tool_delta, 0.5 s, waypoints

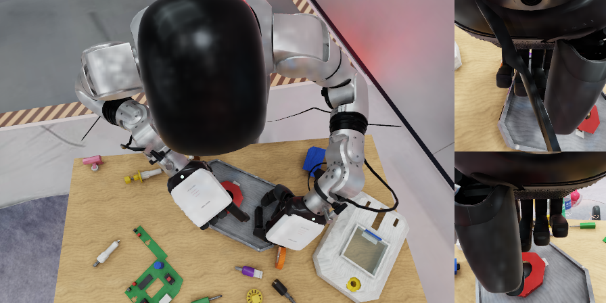R 2 621 154, 35 91 24, 62 -3 -78, 91, tips 10 59 194, -9 209 192, -14 78 131, -32 80 122, -51 87 115. L 83 655 139, -55 56 63, 51 -37 78, 4, tips -58 -107 197, -68 -151 184, -50 -79 119, -66 -79 108, -83 -84 96. Camera 895, 0 92 40, 100 0 0

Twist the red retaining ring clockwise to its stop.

R486504485514505459486t500501501i500495502r500500500 L504504498499500500501t500501500i500500500l500500500
